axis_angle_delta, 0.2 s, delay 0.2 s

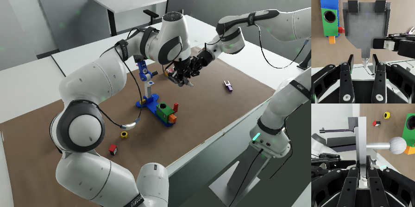R 366 -71 288, -7 94 -34, 3 -34 -94, 11. L 334 -33 303, 2 -34 -94, 8 -94 34, 42. Camera -175 522 868, 57 -42 -70, -59 -81 0

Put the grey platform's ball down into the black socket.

right position: 0.0 0.0 0.0; gripper: 0.0
left position: 0.0 -1.3 -2.1; rotation: -0.38 -0.89 0.25 1.4; gripper: 4.3
